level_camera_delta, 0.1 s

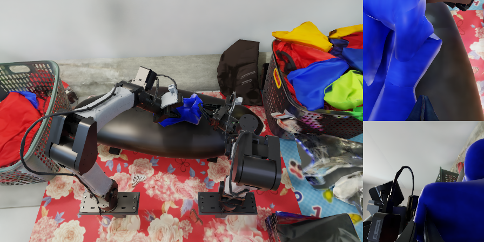R 75 654 483, -79 -9 60, 0 99 14, 9. L -14 700 475, 77 64 2, 4 -2 -100, 0. Camera 1046, 0 84 54, 100 0 0

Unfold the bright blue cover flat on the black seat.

R518503493502497496491
